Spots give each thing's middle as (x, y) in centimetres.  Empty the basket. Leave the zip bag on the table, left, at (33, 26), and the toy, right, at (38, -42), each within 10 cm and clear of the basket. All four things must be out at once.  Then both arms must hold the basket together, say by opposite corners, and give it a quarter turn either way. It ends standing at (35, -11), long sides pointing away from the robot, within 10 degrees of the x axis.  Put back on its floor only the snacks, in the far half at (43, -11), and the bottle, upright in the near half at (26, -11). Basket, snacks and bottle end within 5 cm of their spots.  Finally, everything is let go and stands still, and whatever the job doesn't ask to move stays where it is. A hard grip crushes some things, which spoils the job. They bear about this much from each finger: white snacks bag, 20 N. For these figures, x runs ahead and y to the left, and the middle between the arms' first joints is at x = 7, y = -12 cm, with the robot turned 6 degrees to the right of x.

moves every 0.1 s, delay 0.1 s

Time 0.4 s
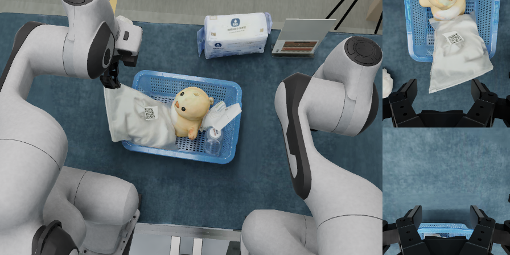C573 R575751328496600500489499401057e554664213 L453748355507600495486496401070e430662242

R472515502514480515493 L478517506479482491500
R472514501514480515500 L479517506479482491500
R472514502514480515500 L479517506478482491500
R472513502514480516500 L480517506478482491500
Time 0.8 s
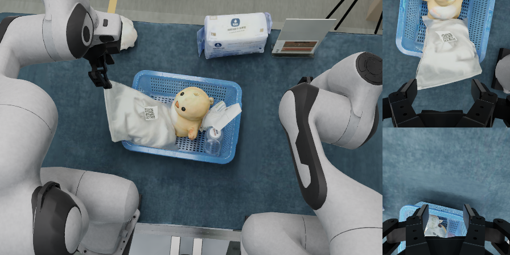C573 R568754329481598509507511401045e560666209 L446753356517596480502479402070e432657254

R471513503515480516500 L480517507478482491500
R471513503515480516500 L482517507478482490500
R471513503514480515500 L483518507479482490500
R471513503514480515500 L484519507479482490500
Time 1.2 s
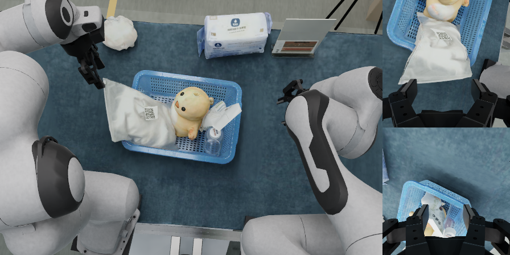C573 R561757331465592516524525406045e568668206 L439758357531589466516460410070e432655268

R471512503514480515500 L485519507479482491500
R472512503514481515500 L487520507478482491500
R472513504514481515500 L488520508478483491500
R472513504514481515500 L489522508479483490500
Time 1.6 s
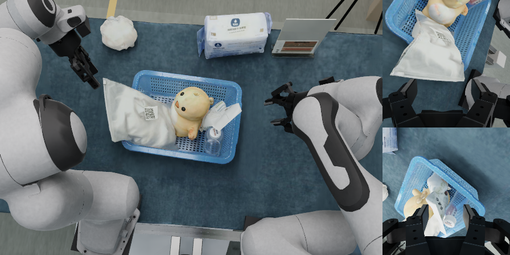C573 R553760332448584519537541417045e577669208 L435763357545578457527442423070e432655283

R473514505513481514500 L490523509479482490500
R474515505513481514500e528493532 L491525508479482490500
R475516506513481513500e526491538 L492525508479482490500
R477516506512482512500 L493526508479482490500
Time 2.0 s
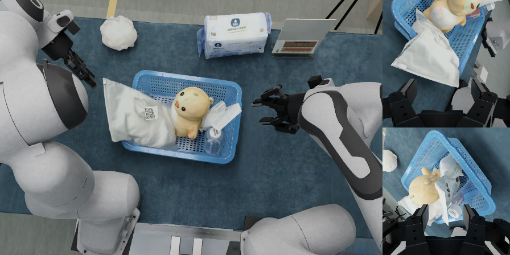C573 R545762332433572517544558432045e587669212 L432770358559565452533427441070e431659299

R479516507511482511500 L495527508479483490500
R486512507508488508500 L496519507484488492500
R493508507505493504500 L498518507486489493500
R499505506503497501500 L499515507487489493500
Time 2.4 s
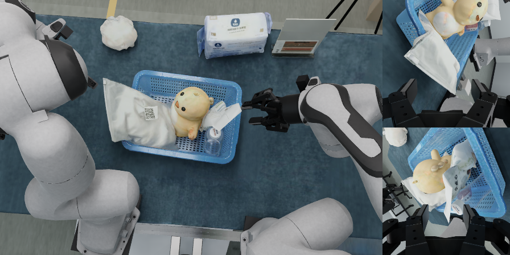C573 R539765333423562513547569445045e594668220 L430777359571552452534415459070e428664312

R500503505 L500513507488489494500
R500503504 L499510506490491494500
R499504503 L499509505491492495500
R500504503e494494510 L500508505491493495500
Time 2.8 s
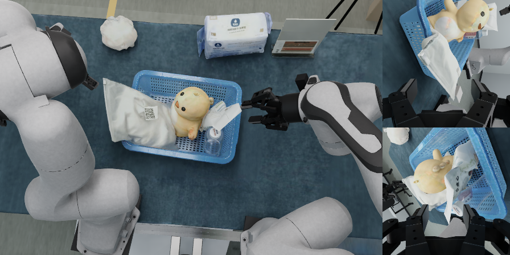C573 R539765333422562513547571447045e594667222 L430782360577544454534411471070e426669319

R500504503e493494509 L500508505492493495500
R500503502 L500508505492493495500
L500509505492492495500
L500506504493494496500
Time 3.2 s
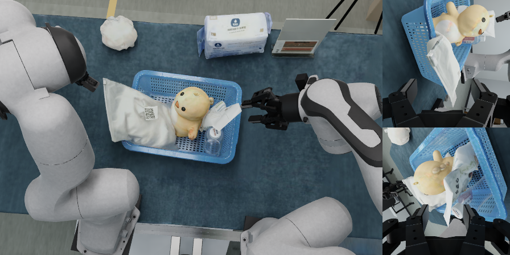C573 R539766334422561513547571448045e593666224 L430784360581539455533408478070e425672323

R499499500 L500503504495496496500
R499498499 L500500504497497497500
L500499504498498498500
L501498504498498498500
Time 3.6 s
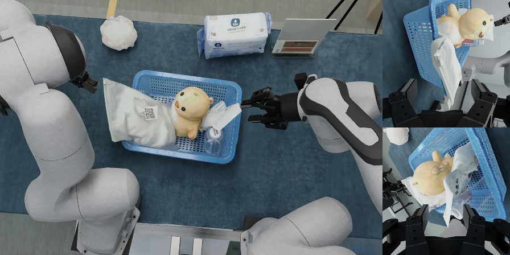C573 R539766334422562512548571448045e593666225 L430786360582537456532407482070e424674325

L501498503498498498500
L500499502498498498500
hold
hold
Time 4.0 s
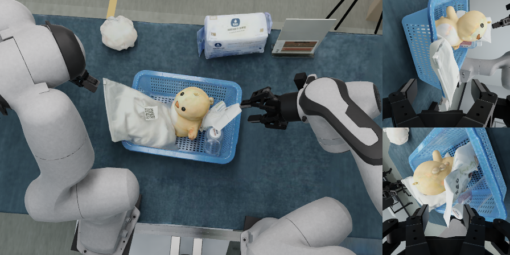C573 R539766334422562512548571448045e592666225 L431785361583535457531406484070e424674326

hold
hold
R499499498
R499499498
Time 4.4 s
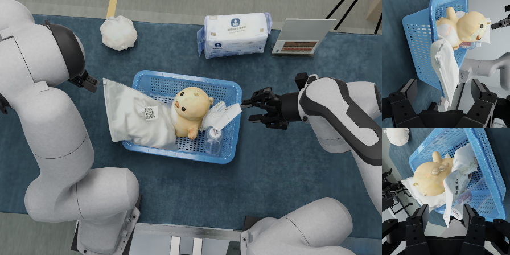C573 R540766334423562513548571448045e592666225 L430786361584534457531406485070e423675327

R499499498
R499499498
R499499498
R499499498
R499500498
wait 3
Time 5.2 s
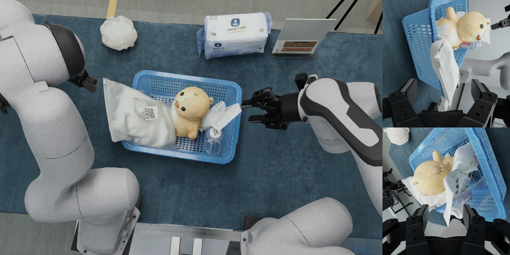C573 R539766334422562513548571448045e592666224 L430786361584534457530406485070e424675327

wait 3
R494505502 L510503496
R488510503 L518507491
R481517504500500501500 L528512486
R478521507 L532515483
R483522507 L527513485
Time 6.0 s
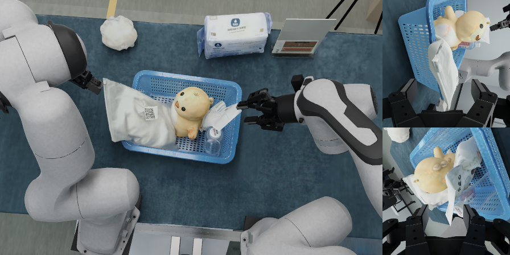C573 R535767333421560512545571447045e593666226 L434787359584532456529405486070e425675327

R486523508503499498500 L523511487502499502500
R489522509503500497500 L519509489503499502500
R490521509503500497500e494491530 L517509490503499502500
R492520508503500497500e492491528 L514508491503499502500
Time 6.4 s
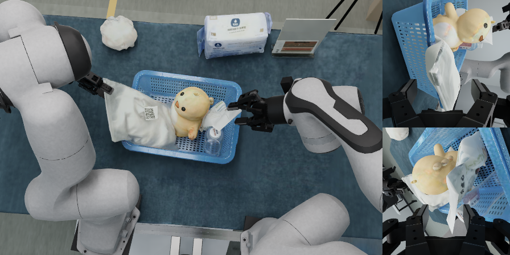C573 R530771334420559512545572447045e594665232 L441790356584532456529405487070e427674326

R494519507503500497500 L510506493503499502500
R495518507503499497500 L506505495503499502500
R496517507502499497500 L503504497503499501500
R496516507502499497500 L502504497503499501500
